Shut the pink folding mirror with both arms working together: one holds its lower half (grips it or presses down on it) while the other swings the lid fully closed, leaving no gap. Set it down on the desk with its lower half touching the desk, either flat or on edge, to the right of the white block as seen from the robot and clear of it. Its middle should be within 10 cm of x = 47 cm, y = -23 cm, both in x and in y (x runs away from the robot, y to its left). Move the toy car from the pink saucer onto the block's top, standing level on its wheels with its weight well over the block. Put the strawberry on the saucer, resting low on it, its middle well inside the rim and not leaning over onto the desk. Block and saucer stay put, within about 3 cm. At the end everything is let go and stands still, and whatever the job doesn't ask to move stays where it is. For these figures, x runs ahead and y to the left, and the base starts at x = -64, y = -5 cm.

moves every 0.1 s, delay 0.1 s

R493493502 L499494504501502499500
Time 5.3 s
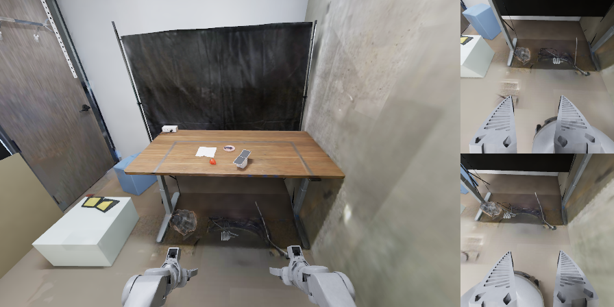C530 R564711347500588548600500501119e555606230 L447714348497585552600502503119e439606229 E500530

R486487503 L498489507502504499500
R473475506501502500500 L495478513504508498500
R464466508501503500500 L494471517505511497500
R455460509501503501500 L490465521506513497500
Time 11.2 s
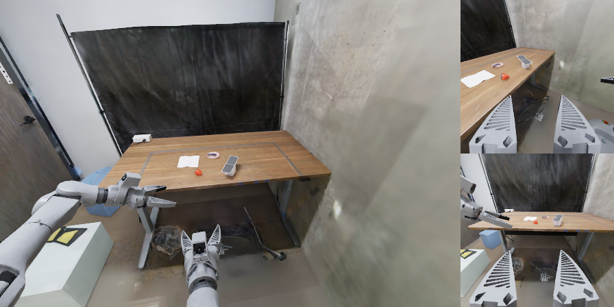C531 R477647353481539590598500521119e554605217 L436644396570548553560501420119e400574272 E500530

B516516487
B516517487
B515517486
B515517487
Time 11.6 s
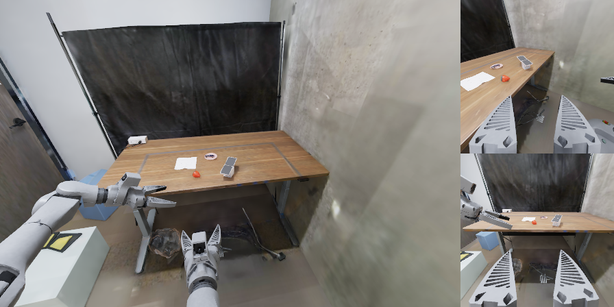C530 R470649350483539590598500519119e544607212 L430646393571548552559501419119e391576271 E500530

B515517487
B515517487
B515517486
B515517486
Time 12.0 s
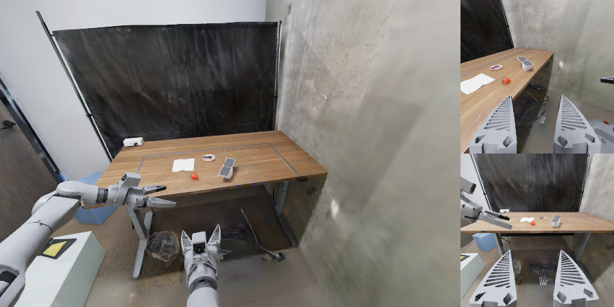C530 R471646352483539590598500519119e546605213 L432643395571548552559501419119e393573273 E500530

B515517486
B515516487
B515516487
B516516487
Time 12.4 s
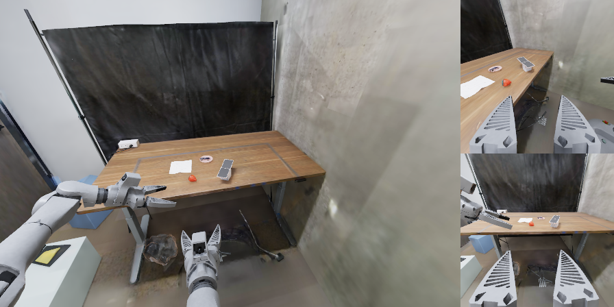C531 R476643353483539590598500519119e550601215 L436640396571548552559501419119e397570273 E500530

B516517486
B516517486
B515517487
B515517487
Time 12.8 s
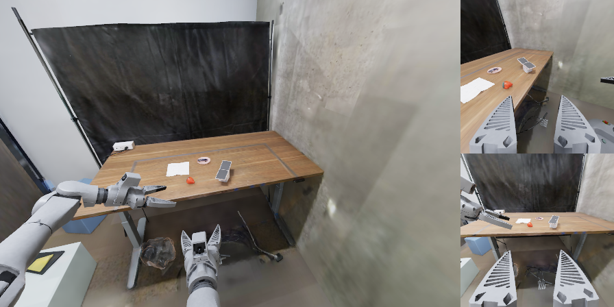C531 R469647355483539590598500519119e543605217 L429644398571548552559501419119e390574275 E500530

B515517487
B515517487
B515517486
B515517487
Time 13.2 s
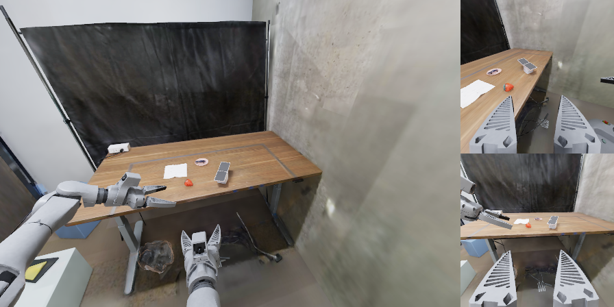C530 R470647352483539590598500519119e545606214 L431644395571548552559501419119e392575273 E500530

B515517487
B515517487
B515517487
B515517486
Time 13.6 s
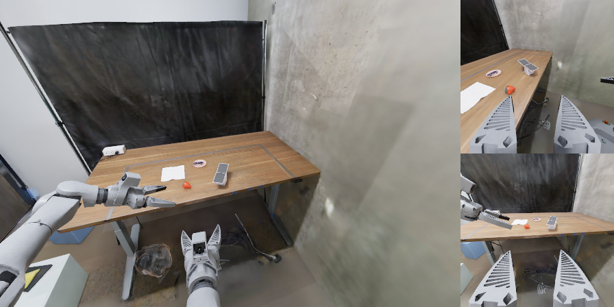C531 R472647352483539590598500519119e547606214 L432644396571548552559501419119e394574273 E500530

B515517486
B515517486
B515517487
B515517487
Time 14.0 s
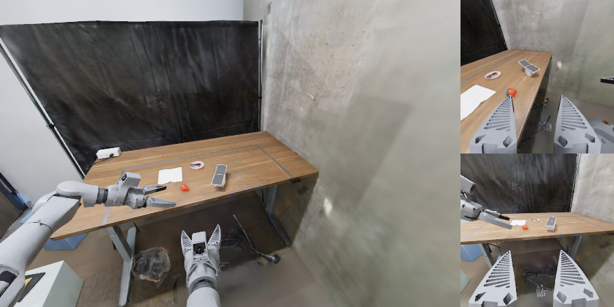C531 R469646355483539590598500519119e544605216 L430643398571548552559501419119e391573275 E500530

B515517487
B515517487
B515517487
B515517487
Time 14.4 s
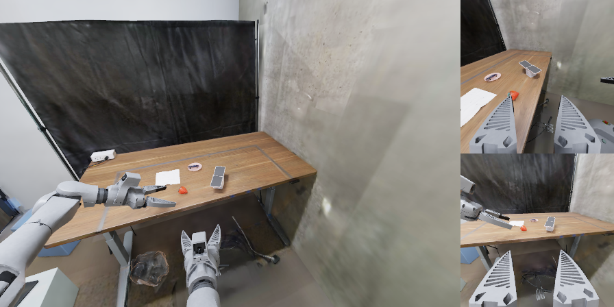C530 R472646352483539590598500519119e547605213 L433643395571548552559501419119e394574272 E500530

B515517487
B515517487
B515517486
B515517486
